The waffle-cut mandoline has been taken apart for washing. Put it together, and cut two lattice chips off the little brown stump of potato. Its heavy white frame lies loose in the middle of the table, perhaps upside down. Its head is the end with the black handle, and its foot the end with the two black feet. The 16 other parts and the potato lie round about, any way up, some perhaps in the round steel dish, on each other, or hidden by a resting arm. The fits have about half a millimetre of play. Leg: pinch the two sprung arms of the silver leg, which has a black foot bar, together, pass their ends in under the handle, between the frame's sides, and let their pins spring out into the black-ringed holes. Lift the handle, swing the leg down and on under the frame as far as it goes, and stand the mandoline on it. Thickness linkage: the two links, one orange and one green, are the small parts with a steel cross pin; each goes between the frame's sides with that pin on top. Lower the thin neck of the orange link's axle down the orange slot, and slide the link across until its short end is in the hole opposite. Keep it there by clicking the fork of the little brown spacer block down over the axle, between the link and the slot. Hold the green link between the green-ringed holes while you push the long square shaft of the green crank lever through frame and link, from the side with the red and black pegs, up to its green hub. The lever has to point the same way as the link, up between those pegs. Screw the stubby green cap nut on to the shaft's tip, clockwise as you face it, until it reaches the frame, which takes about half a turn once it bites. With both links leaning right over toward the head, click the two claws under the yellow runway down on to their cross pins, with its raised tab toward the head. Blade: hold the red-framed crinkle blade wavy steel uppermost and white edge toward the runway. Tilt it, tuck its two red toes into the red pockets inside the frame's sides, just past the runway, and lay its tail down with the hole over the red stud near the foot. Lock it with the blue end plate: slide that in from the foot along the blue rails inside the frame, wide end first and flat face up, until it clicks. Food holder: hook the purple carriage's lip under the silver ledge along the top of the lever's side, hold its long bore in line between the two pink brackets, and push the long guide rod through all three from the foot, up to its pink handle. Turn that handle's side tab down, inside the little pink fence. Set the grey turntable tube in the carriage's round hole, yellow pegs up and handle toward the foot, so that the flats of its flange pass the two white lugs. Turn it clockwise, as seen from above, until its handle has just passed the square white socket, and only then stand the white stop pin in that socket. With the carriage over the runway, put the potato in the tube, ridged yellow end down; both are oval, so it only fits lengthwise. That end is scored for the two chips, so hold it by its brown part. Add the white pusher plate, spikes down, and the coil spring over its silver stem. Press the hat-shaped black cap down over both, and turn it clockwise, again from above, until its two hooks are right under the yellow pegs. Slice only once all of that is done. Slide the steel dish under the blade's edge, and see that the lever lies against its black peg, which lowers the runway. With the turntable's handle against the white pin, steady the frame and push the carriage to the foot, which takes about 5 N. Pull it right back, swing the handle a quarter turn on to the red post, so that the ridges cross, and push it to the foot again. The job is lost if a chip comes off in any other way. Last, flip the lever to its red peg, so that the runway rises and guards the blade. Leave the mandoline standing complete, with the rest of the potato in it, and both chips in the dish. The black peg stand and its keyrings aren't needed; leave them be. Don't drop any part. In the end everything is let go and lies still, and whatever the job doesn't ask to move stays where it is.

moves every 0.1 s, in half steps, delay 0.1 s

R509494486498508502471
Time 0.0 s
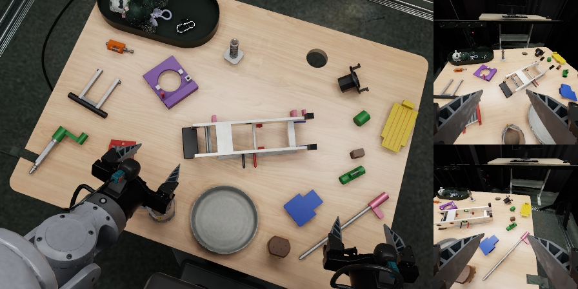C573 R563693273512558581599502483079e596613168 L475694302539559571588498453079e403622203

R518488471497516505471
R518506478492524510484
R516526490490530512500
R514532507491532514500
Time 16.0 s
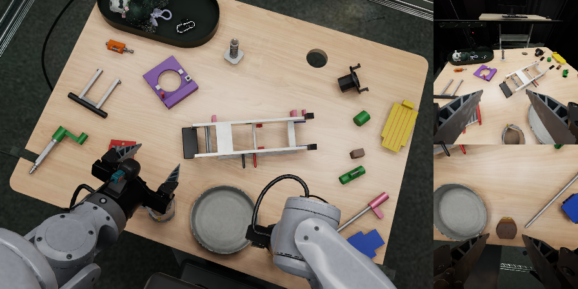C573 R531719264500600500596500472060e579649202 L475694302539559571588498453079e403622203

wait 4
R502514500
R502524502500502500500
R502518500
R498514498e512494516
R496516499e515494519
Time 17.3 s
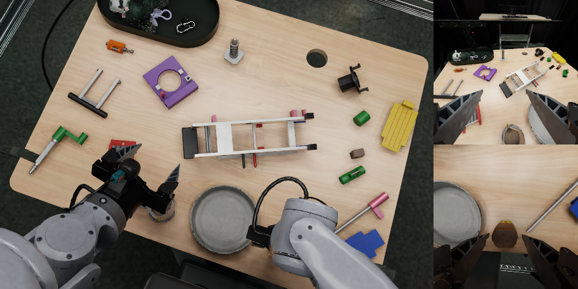C573 R531725264501600500596499471060e581648205 L475694302539559571588498453079e403622203

R498510500e511494514
R498510500e512494518
R505506503
hold
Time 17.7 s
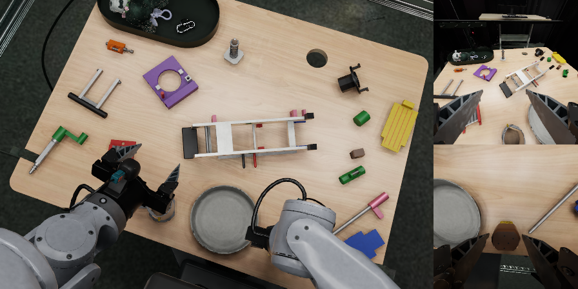C573 R531727264500600500596500471060e582647206 L475694302539559571588498453079e403622203

hold
R500500500500500500460
R500500500500500500460
R500500500500500500460
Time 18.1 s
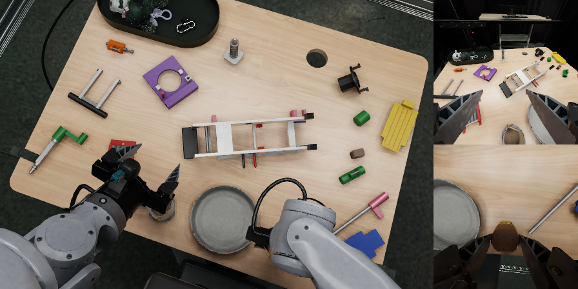C573 R531727264500600500596500471046e582647206 L475694302539559571588498453079e403622203

R500500500500500500460
R500500500500500500460
R500500500500500500460
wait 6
R500484500 L502480489499506504500
R500470500 L503462477500512508500
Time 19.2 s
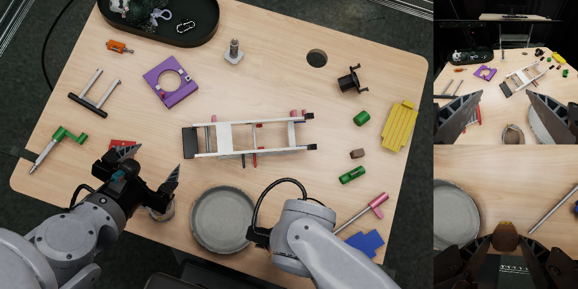C573 R531727264501600500596499471045e583647206 L475694302539559570588499452079e403622204

R507454503500502502490 L518472488499522513500
R516446498500504502490 L531494501496530517500
R541458489502510502490e551460491 L537498518500530516500
R558472477501514504490e565444481 L539502520501528514500
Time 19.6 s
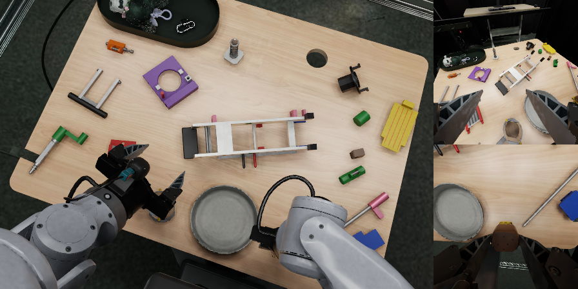C573 R533719263499600499595501469045e586644205 L478691300543565562579506439079e398620209

R561484478500510500490 L533504517501522512500
R561490478502510498490 L531508518501520512500
R563494470500510498490 L535512517499522513500
R563496470500508498490 L531510518500520510500
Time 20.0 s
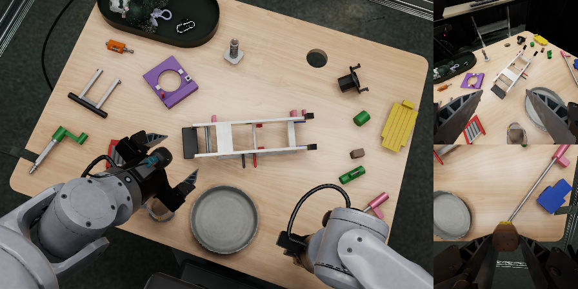C573 R544715258497600500592503461045e596634200 L485693303546570554567512426079e397627221

R564500473499506496490e538446479 L531510520501522512500
R567504469499506494490e536442480 L535516519499524515500
R562504474501504494490 L533510521501522512500
R552524476 L536514523499524513500
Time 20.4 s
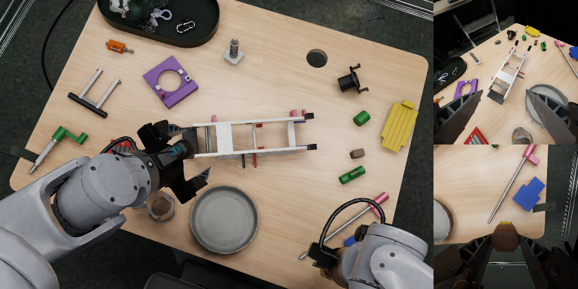C573 R558716252500600500590500457045e603624195 L492696306548576545551517416079e398633235

R547546479501502496490 L543520525500528516500
R533536482 L530512524503518512500
R507514486 L532514524501520512500
R499502496 L542528523498528517500
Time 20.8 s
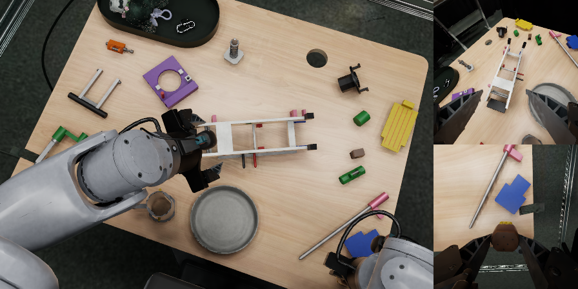C573 R564722250502600501590499456045e605621193 L498699309547580537537520409079e402637248

L551530536500530518500
L548530532500528516500
L536522525500520510500
L527522519501510506500
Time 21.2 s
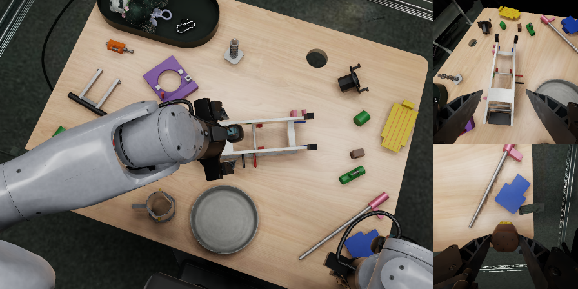C573 R564722250502600501590499456045e605621193 L507706314543586527516522404079e410640264

L523524511499506504500
L520522508
L514518509500504502500
L511516504
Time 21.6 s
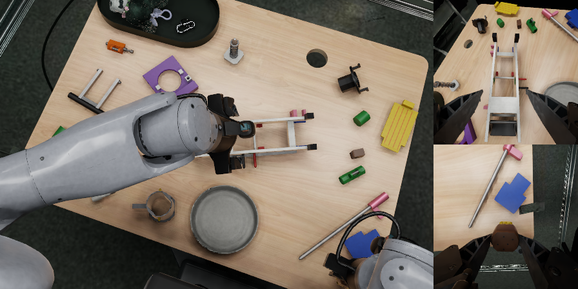C573 R564722249502600501590499456045e605621193 L511711317541588525510522403079e415641269

L511512504
L509510502500502500500
L509508502
L507508503498502502500
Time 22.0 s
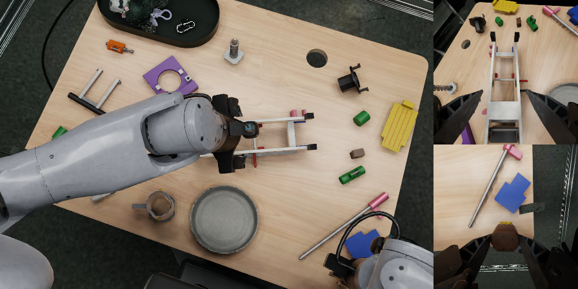C573 R564722249502600501590499456045e605621193 L513713318541588524510522403079e417642270

L509508502e507498513
L507508505500502500500
L503506503
hold
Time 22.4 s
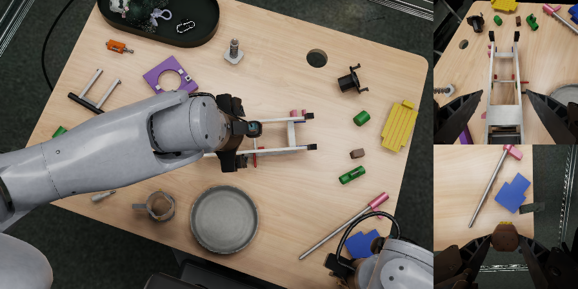C573 R564722249502600501590499456045e605621193 L514714318541588523508522403079e418642272

hold
hold
R500508500
R498514500498498500490
R498516498
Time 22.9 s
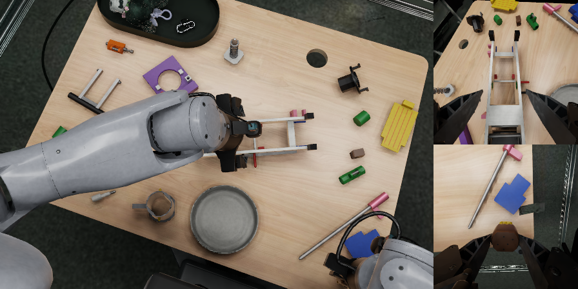C573 R564723249502600501590499456045e605621193 L514715318541588523508522403079e418642272

R498512502
R498510502
R498508502
R498508502
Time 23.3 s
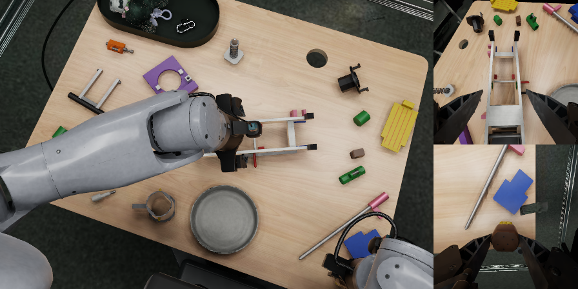C573 R564725249502600500590499456045e604623194 L514715318541588523508522403079e418642272

R498508502
R498508500
R498504500
hold
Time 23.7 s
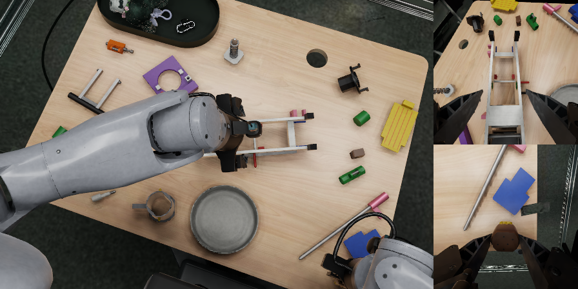C573 R564727249502600500590499456045e603623194 L514715318541588523508522403079e418642272

hold
hold
R498502500500500500514
R500502502500500500511
R500500502500500500508
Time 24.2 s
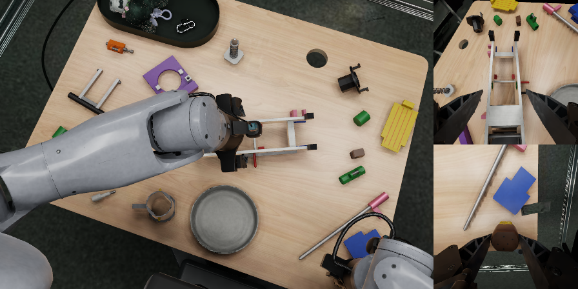C573 R563727249502600500590499457050e603624194 L514715318541588523508522403079e418642272

hold
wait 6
L507510503
L512518506
L509514504
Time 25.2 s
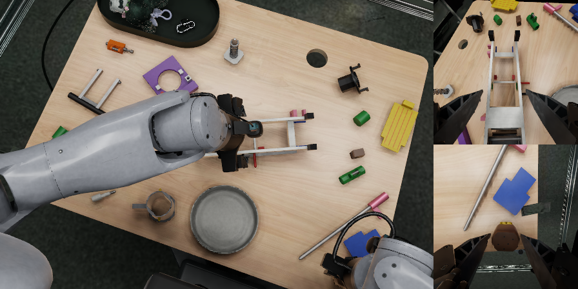C573 R564727250501600500590499457055e603624194 L515716319541588523508522403079e419642272

L507512505
L507512505
L505512503
L503512503
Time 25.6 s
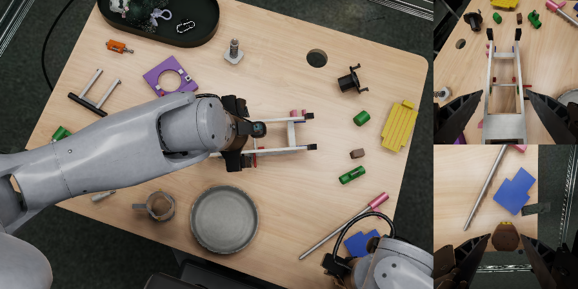C573 R564727250502600500590499457055e603624194 L516718319541588523508522403079e421644273

L503508503
L503508503
L505508503
L502510502
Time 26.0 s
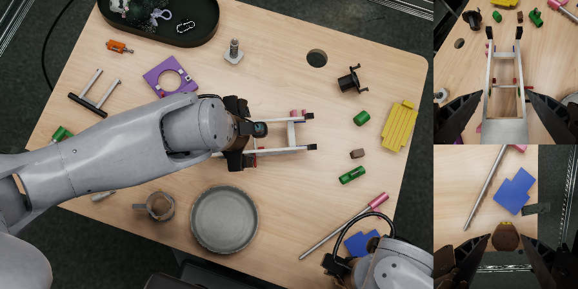C573 R564727250502600500590499457055e603624194 L517720320541588523508522403079e423644273

L502504502
hold
L500500502502502502460
L498500500502502502460
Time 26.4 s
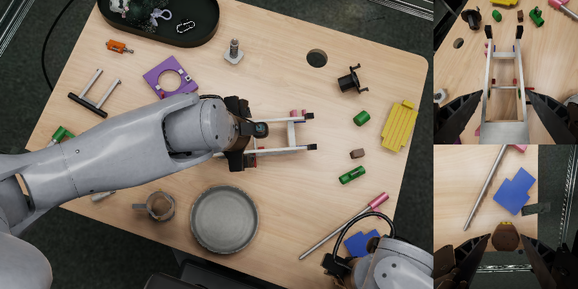C573 R564727250502600500590499457055e603624194 L518721320541588523508522403073e423644273

L498500500500500500460
L498500500500500500460
L498500500500500500460
hold
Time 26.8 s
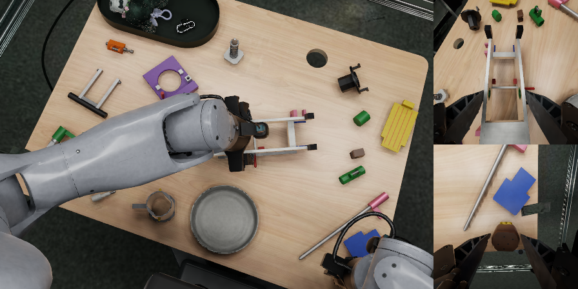C573 R564727250502600500590499457055e603624194 L518721320541588523507522403068e423644273

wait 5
L500492500
L500484500
L502468502
L509454504
L516440509
